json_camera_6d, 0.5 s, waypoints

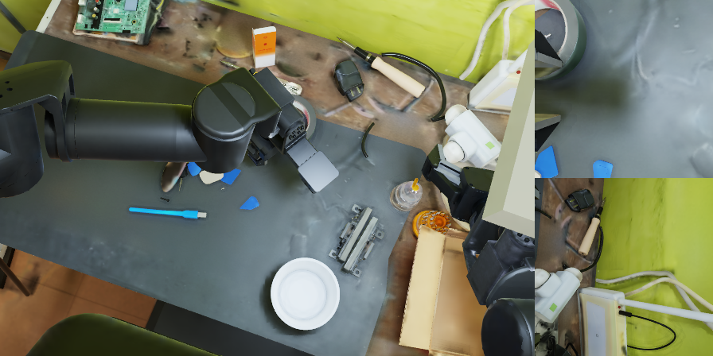R 293 -34 683, 17 -60 78, 98 21 -5, 107. L 9 -53 871, 0 22 98, -77 62 -13, 45. Camera 873, 0 -27 -96
{"right": {"position": [0.293, -0.034, 0.683], "rotation": [0.130, -0.770, -0.625, 0.977, 0.205, -0.050], "gripper": 0.107}, "left": {"position": [0.009, -0.053, 0.871], "rotation": [0.636, 0.753, -0.169, -0.772, 0.621, -0.135], "gripper": 0.045}}

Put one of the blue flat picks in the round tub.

{"right": {"position": [0.293, -0.034, 0.683], "rotation": [0.130, -0.770, -0.625, 0.977, 0.205, -0.050], "gripper": 0.107}, "left": {"position": [-0.037, 0.035, 0.856], "rotation": [0.485, 0.841, -0.239, -0.875, 0.465, -0.136], "gripper": 0.046}}
